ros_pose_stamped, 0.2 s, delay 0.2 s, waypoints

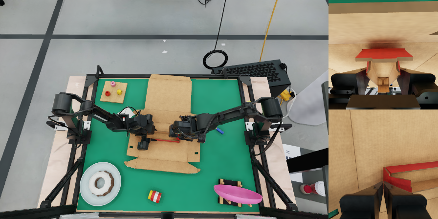R -13 -74 32, 3 30 -95, 9 95 30, 0. L 2 68 14, -6 -70 -71, 100 -10 1, 45. Camera -284 9 1012, 40 1 -91, 1 -100 -1
right_pose: {position: {x: -0.0126, y: -0.0737, z: 0.0320}, orientation: {x: 0.046, y: 0.987, z: 0.153, w: 0.007}}
right_gripper: {position: 0.0000}
left_pose: {position: {x: 0.0019, y: 0.0680, z: 0.0144}, orientation: {x: 0.685, y: 0.620, z: -0.279, w: 0.261}}
left_gripper: {position: 0.0449}

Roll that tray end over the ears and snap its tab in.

right_pose: {position: {x: -0.0127, y: -0.0720, z: 0.0311}, orientation: {x: 0.046, y: 0.987, z: 0.157, w: 0.007}}
left_pose: {position: {x: 0.0019, y: 0.0679, z: 0.0145}, orientation: {x: 0.686, y: 0.618, z: -0.282, w: 0.261}}
left_gripper: {position: 0.0400}
